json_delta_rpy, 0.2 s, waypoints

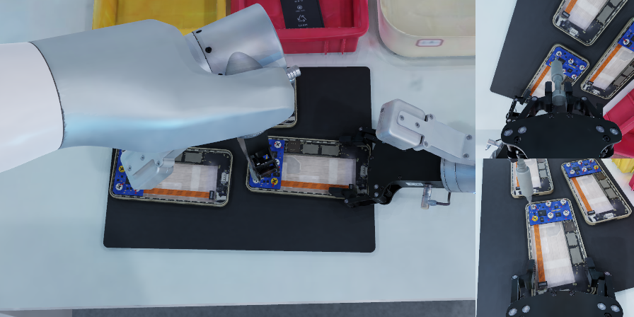R 424 -63 24, 17 83 -54, 98 -20 1, 63. L 407 51 113, -1 -1 -100, 89 45 -1, 15. Camera 154 -1 861, 32 9 -94, 4 -100 -8

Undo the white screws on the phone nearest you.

{"right": {"position": {"x": 0.2, "y": 0.0, "z": -3.9}, "rotation": {"roll": -0.4, "pitch": 0.2, "yaw": -0.3}, "grip": 0.89}, "left": {"position": {"x": 0.8, "y": 5.0, "z": 0.1}, "rotation": {"roll": 0.9, "pitch": -0.6, "yaw": 8.5}, "grip": 0.00}}
